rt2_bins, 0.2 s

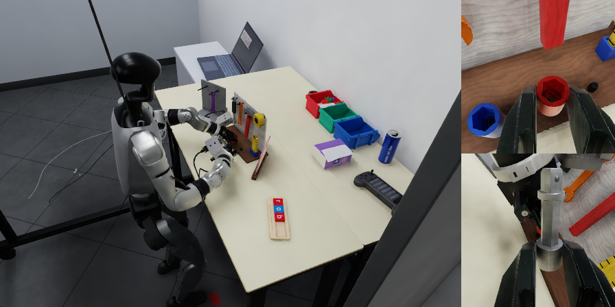R 310 10 77, 46 87 -17, 76 -28 59, 19. L 380 91 40, 81 -18 -56, -21 -98 1, 22. Camera -80 -961 913, 30 71 -64, 92 -39 0

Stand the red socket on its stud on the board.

0 128 128 128 128 128 128 255 128 128 126 128 128 128 255
